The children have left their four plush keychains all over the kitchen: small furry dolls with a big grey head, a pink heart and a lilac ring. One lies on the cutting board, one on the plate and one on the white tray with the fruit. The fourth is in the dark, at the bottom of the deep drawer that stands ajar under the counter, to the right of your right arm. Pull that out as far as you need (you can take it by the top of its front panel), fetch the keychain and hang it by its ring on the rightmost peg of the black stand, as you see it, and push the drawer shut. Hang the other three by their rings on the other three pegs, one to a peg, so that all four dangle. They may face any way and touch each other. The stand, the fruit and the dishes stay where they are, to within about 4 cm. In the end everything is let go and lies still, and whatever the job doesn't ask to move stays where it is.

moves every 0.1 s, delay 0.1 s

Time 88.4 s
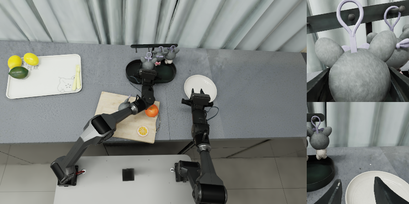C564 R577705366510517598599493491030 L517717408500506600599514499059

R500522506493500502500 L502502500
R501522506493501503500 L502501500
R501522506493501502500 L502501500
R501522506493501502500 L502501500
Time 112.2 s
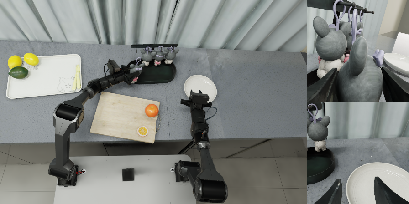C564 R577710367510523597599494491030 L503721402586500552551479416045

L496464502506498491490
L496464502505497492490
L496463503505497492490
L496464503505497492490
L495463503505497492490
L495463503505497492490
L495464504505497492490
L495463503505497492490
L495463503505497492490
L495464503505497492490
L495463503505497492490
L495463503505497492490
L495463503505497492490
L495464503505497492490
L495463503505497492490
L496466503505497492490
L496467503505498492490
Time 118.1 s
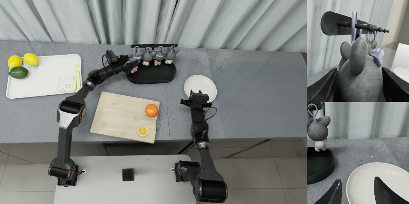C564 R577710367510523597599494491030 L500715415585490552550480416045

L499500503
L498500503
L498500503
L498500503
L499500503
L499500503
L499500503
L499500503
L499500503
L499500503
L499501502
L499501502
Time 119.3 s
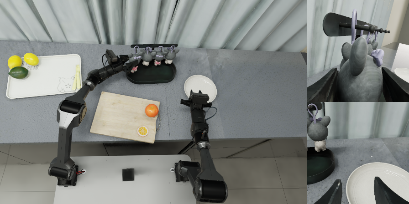C564 R577710367510523597599494491030 L500715415585491553550479416045

L499501501
hold
L499501501
L499501501
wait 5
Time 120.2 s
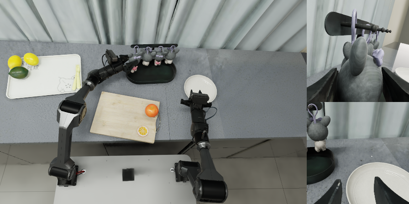C564 R577710367510523597599494491030 L500715416584491553551479416045

R500500500500500500540 L500500500500500500536
R500500500500500500540 L500500500500500500536
R500500500500500500535 L500500500500500500526
R500500500500500500516 L500500500500500500507
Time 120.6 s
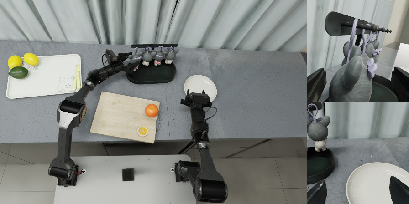C564 R577710367510523597599494491069 L500715416584491553551479416076

R500500500500500500506
hold
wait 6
L495500497
L491499495500500501500
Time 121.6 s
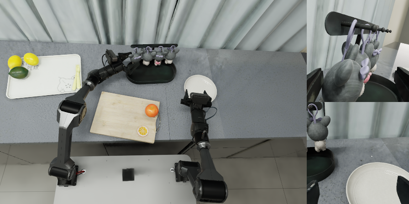C564 R577710367510523597599494491079 L500715416584491553551479416080

L478498487499501503500
L469495479499502504500
L461494473499502504500
L458494470498503503500
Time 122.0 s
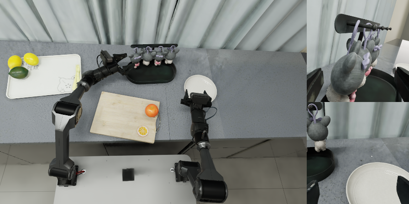C564 R577710367510523597599494491079 L492715412584495554552479417080

L462497472498503502500
L467499475498503502500
L478502482498502501500
L487503486
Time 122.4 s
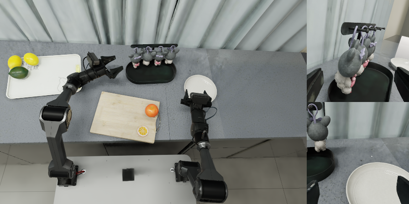C564 R577710367510523597599494491079 L478711404584498554553481417080

L495505492
L498506495
L500506497
L501506497
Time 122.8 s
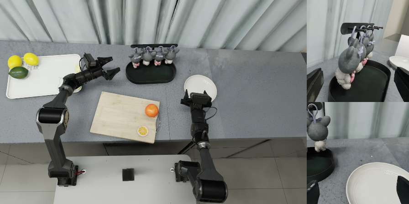C564 R577710367510523597599494491079 L476711402584499554553481417080

L502506497
L502506497
L502506497
L502506497
L502506497
L502504498
L502503498
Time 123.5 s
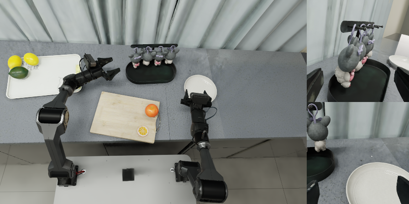C564 R577710367510523597599494491079 L476711402584500554553480417080

L502502498
L502502498
L501502498
L501502498
L502501498
L502500498
L502500498
L502500498
L502500498
L502499498
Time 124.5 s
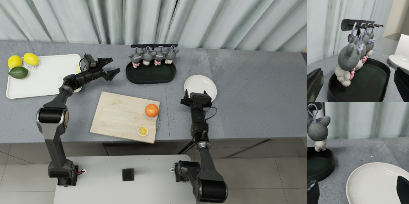C564 R577710367510523597599494491079 L476712402584500554553480417080

L502499497
L501498497
L501497497
L502497497
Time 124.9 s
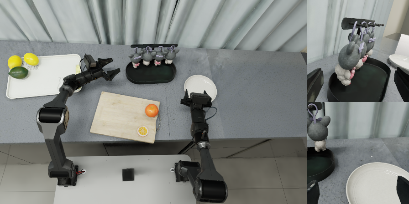C564 R577710367510523597599494491079 L476713402584500554553479418080

L502497497
L502497497
L502497497
L502497497
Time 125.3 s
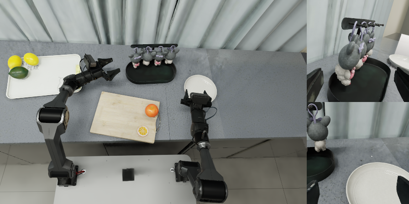C564 R577710367510523597599494491079 L476713402584500554553479418080

L501497497
L501497497
L502497497
L502497497
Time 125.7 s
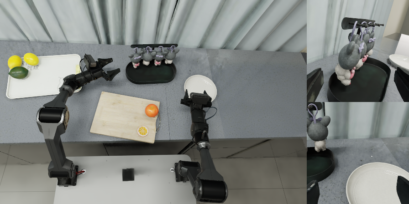C564 R577710367510523597599494491079 L476713402584500554553479418080

L502497497
L502496497
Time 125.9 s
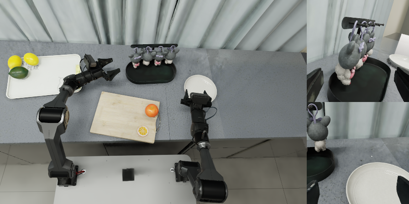C564 R577710367510523597599494491079 L476713402584500554553479418080

done
